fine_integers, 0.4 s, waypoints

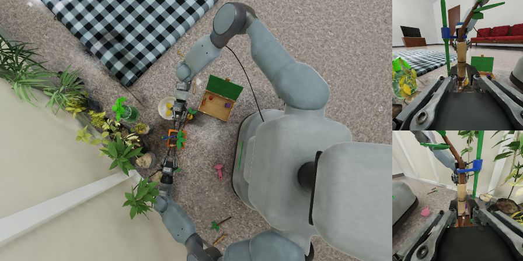R 405 -89 288, 3 97 -25, 100 -3 -2, 19. L 413 5 280, -3 -100 0, -100 3 0, 19. Camera 286 -44 1251, 2 -6 -100, -99 -15 -1
40516,-8924,28808,-14251,-13639,-10847,1935,41282,540,27958,11902,-12186,11860,1942

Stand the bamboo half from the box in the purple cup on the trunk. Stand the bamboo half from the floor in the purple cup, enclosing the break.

41343,-8126,29642,-13711,-13359,-11254,1244,41406,505,28227,11869,-12164,11915,1229
